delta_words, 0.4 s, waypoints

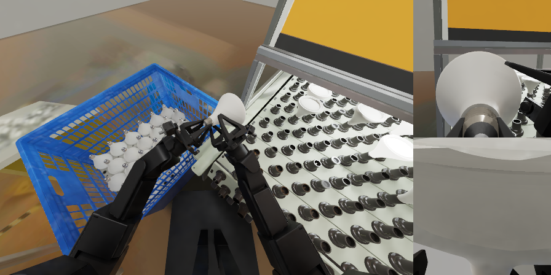R 28 297 222, -58 -44 68, -30 90 33, 83. L -1 299 216, 79 -25 55, 57 -2 -82, 23. Base. Camera 587, 0 87 49, 100 0 0

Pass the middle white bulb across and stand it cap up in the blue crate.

R right 35 down 26 near 42 tipaway 0 open 1 L left 59 down 5 away 35 tipnear 7 cw 1 tipleft 8 close 23 B500500500
